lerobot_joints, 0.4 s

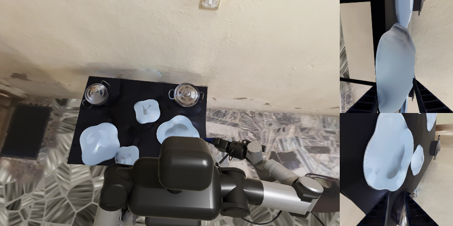R joints 16 -87 24 -123 -149 24 67, 240 -182 127, 26 79 -56, 18 53 83, 26. L joints 53 20 -24 -78 22 -65 6, 62 287 20, 96 14 -22, 22 3 97, 52. Camera 35 13 1234, 31 2 -95, 5 -100 -1
{"right_j1.pos": 15.8, "right_j2.pos": -86.7, "right_j3.pos": 24.2, "right_j4.pos": -122.5, "right_j5.pos": -149.4, "right_j6.pos": 24.4, "right_j7.pos": 67.1, "right_grip.pos": 25, "left_j1.pos": 53.2, "left_j2.pos": 20.1, "left_j3.pos": -23.6, "left_j4.pos": -77.9, "left_j5.pos": 22.2, "left_j6.pos": -65.2, "left_j7.pos": 5.8, "left_grip.pos": 50}

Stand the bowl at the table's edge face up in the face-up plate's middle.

{"right_j1.pos": 15.8, "right_j2.pos": -86.7, "right_j3.pos": 24.2, "right_j4.pos": -122.5, "right_j5.pos": -149.4, "right_j6.pos": 24.4, "right_j7.pos": 67.1, "right_grip.pos": 25, "left_j1.pos": 60.1, "left_j2.pos": 23.2, "left_j3.pos": -22.3, "left_j4.pos": -92.5, "left_j5.pos": 22.8, "left_j6.pos": -60.6, "left_j7.pos": 8.1, "left_grip.pos": 3}
